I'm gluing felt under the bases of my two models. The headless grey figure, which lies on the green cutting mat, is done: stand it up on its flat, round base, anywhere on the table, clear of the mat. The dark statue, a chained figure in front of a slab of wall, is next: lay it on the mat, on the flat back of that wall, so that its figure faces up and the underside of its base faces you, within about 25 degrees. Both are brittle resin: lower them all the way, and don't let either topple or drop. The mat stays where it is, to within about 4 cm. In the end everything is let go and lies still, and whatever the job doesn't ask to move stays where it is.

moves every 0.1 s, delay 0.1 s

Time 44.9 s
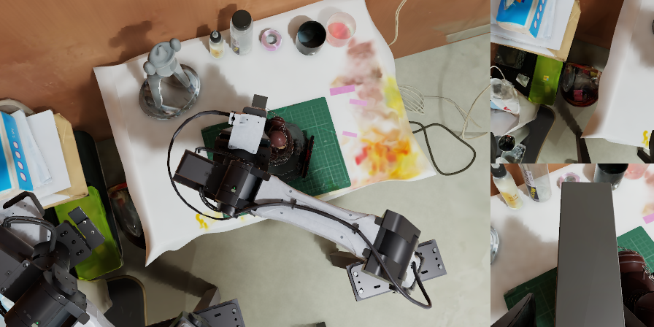C582 R503741299517569571598496480046 L423711250473588539582500557098

R504474499504500501500
R502468494503500500500
R501460490503500500500
R501458484
R502464482502500498500
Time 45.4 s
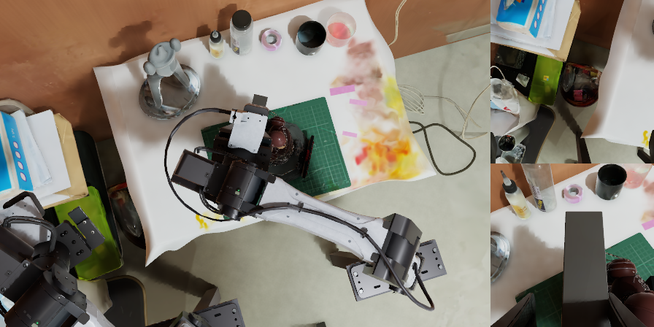C582 R502732298515567572598500480046 L423711250473588539582500557098

R503470483501501496500
R505484490501501494500
R507497495500502493500
R507505498500501493500
R504504499500501494500
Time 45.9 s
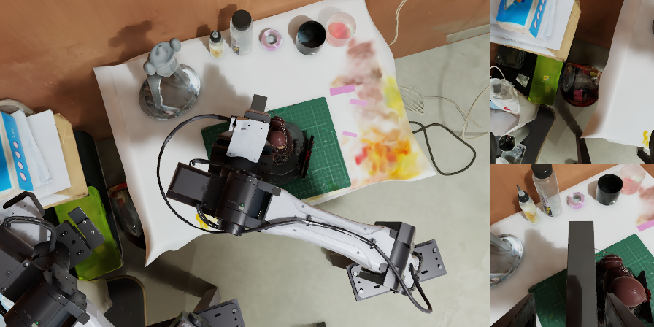C582 R501722294513567573598503480046 L423711250473588539582500557098

R502503500501501495500
R502503500501500495500
R501502500501500497500
hold
hold
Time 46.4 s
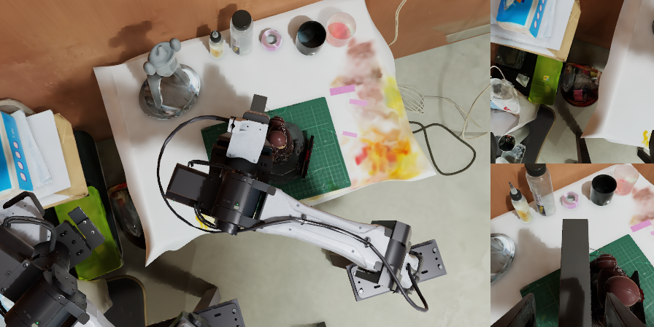C582 R502723294517566573598499479046 L423711250473588539582500557098

hold
hold
hold
R506499500501495501540
R512499500502491502540
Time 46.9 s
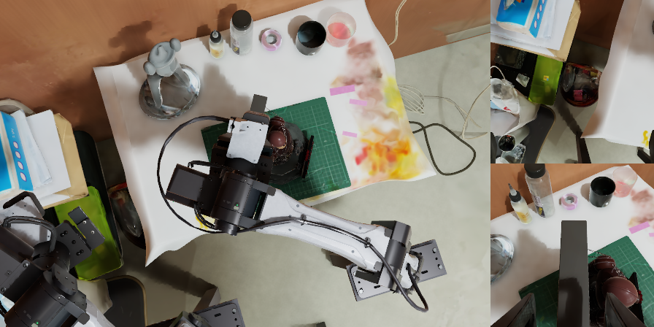C582 R502723294517566573598498479056 L423711250473588539582500557098

R517495500504484504533
R516484503506480509512
R512479505507476511507
R507481507507474512500
R503485506506472510500
